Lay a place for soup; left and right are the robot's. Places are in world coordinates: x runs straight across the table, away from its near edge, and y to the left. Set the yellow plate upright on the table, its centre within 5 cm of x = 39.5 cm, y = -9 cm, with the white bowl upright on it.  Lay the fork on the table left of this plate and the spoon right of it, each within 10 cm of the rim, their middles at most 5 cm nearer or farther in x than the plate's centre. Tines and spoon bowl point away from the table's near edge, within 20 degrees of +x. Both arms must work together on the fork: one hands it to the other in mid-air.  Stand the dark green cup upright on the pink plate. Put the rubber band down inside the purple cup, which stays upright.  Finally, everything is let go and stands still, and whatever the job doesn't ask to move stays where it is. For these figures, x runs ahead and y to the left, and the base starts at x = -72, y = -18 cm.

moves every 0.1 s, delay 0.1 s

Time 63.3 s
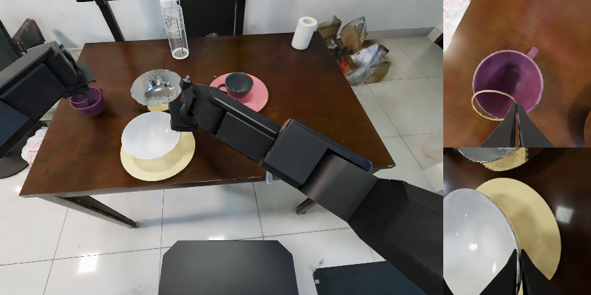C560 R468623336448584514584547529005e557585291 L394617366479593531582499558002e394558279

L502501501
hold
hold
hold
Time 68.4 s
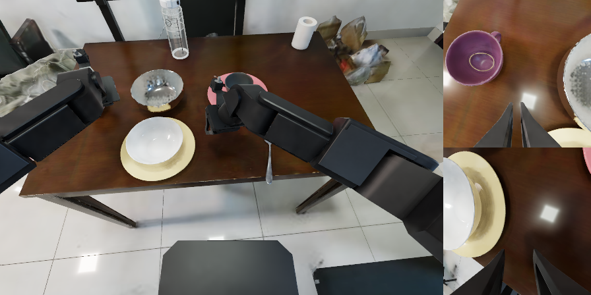C560 R493623334453588512583538541033e581582290 L413614358474581553592505538009e390564270

R520496497504493497500 L525505477504509506500
R519496498504493497500e517495496 L525501479505510507500
R520497498504494496500e517495496 L527503478504511506500
R519497498504495497500 L525503477504510507500
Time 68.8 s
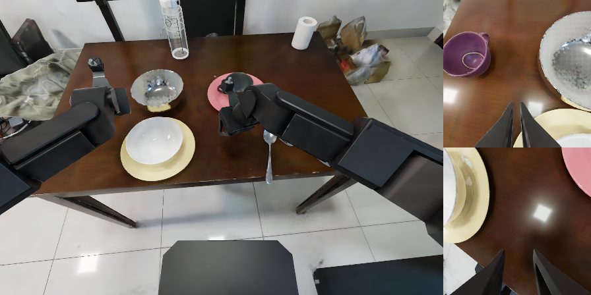C560 R503623334457590511580532550033e590579288 L424613351473573563596512526009e391568266

R520496498504495497500 L523503476504509507500
R521497498503495497500 L525504477504510507500
R520498497503494497500 L525504477503510507500
R520498497503494497500 L525505477503510506500
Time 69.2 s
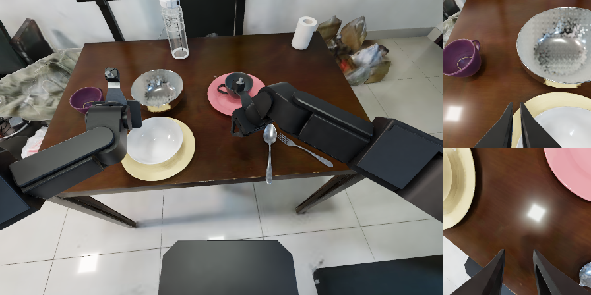C560 R513623334460591512579527555033e597576286 L433612345474564572597520516009e391570265

R521499496503494497500 L526504477504510506500
R520499496503494497500 L526506476504510506500
R520498496503493497500 L529507476503511506500
R519498497503493497500 L530506477503511506500
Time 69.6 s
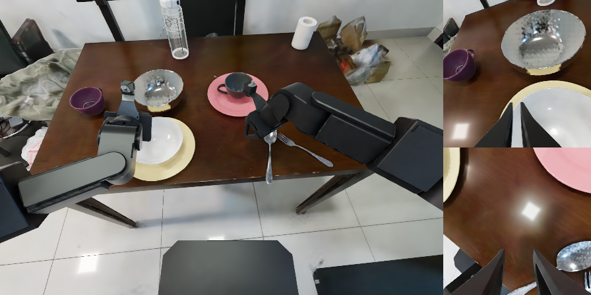C560 R522624333462592512575523562033e605573283 L441612339477555580596529507009e393572265

R520498498504494496500 L530506476503511506500e508512496
R520498498504494496500 L529506476504510506500e508514495
R519498497504493497500 L529509475502510505500
R520498497503494497500 L529507477503511506500
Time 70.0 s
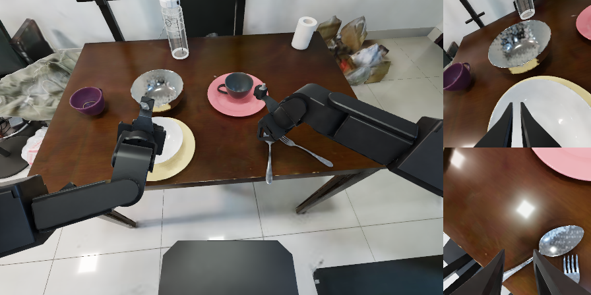C560 R531624332465593512571518568033e611570281 L451611333483546587593538498009e396575265

R521499498503494496500 L527504478504510506500
R520499498504494496500 L527507476503510506500
R520499498504494496500 L528508476503510506500
R520499497503493496500 L526508476503509506500
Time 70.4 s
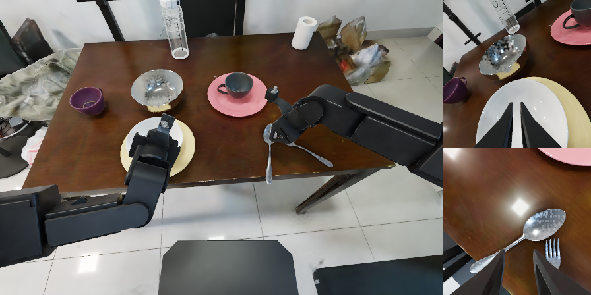C560 R540625331468594513567512573033e617566278 L462610327491537593588547490009e399578266

R520499497503494496500 L526508477503509506500
R521499499503494496500e511493492 L525509478503509507500
R521500497503494496500 L524508478503509507500e508514489
R520500500503496498500 L522509479502509506500e507513489
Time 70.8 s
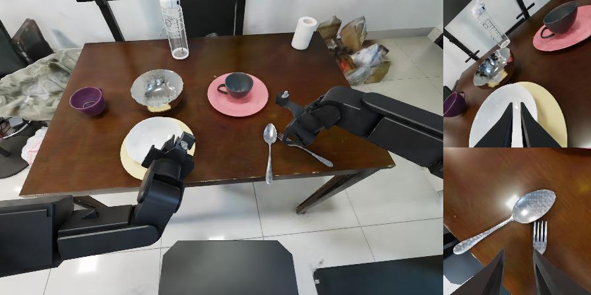C560 R549625330472595514561506579033e622562275 L472610320500529596581556483009e403583265

R519502498502497498500 L517508481502506505500
R516502499502498497500 L514503487503505504500
R507502499 L510506490500503502500
R505503498500498499500 L508506488500504503500
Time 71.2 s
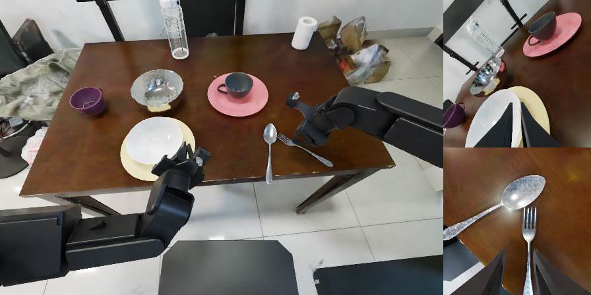C560 R556625329473595516558502582033e626559272 L479611316506524597576561480009e405586263

R506503498500498499500 L508506488501504503500
R510503499501499498500 L508506488501503502500
R510503500 L509506489500503502500
R508503499500499498500 L509505489500504503500
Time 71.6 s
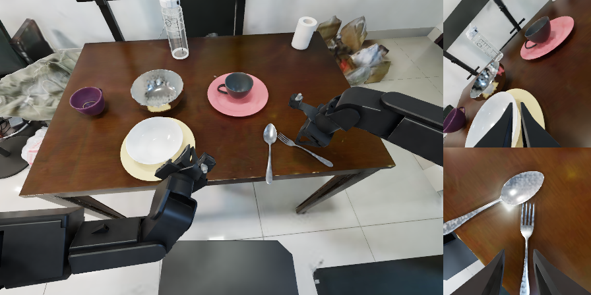C560 R557625329473595516556501583033e627558271 L481611314509522597574564479009e406587262

R507504499500498498500 L507504489500503503500
R508504500 L507505489500503502500
R507504501 L506505491
R505504500 L503506492
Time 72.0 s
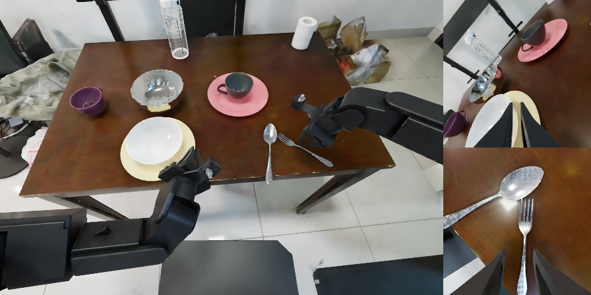C560 R559625329474595516554501584033e628557271 L483611313511521597572566477009e407587262

R503503500 L501505493
R503503500 L501505493
R503503500 L501505493
R502503500 L501505493
R502503500 L501503495
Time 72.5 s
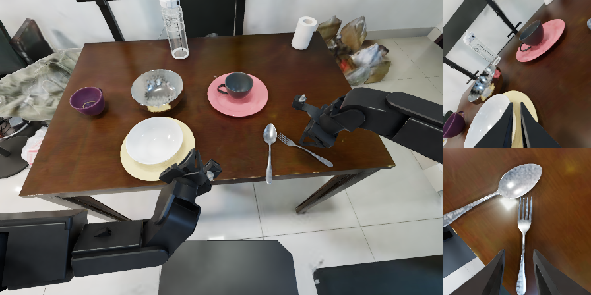C560 R560625329474595516554500584033e628557271 L484611312512521597571566477009e407588262

R501502501 L500501497
hold
hold
hold
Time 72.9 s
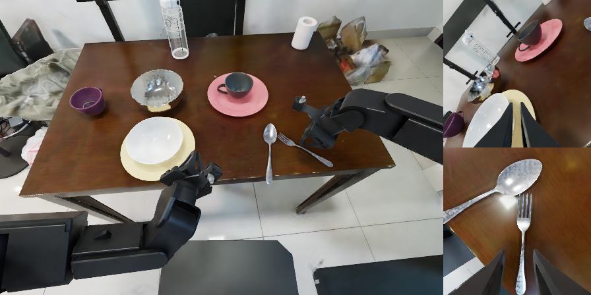C560 R561626329475596516555500584033e628557271 L484612311513522597571566476009e407588262

hold
hold
R503509500501500501495 L500500500500500500535
R506516500502501502495 L500500500500500500535
R508515497 L500500500500500500523
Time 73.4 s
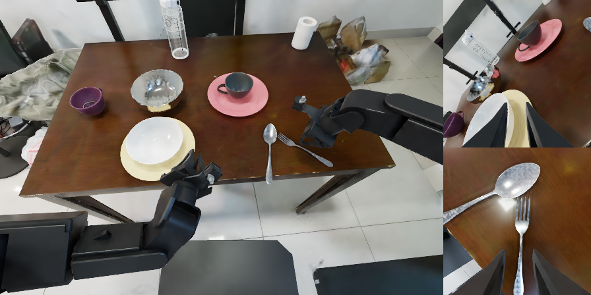C560 R560627330473595519554499584030e628557271 L484612311513522597571566476030e407588262

R507517495 L500500500500500500505
R505514499500501501500
R504515500
R502512498
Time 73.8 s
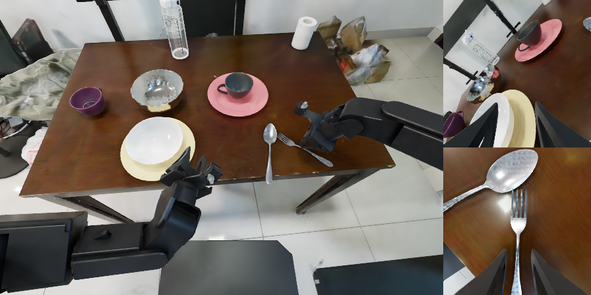C560 R563632330473594519556499583028e628559270 L484612311513522597571566476043e407588262

R498509499
R494508499
R492509499
R492510498
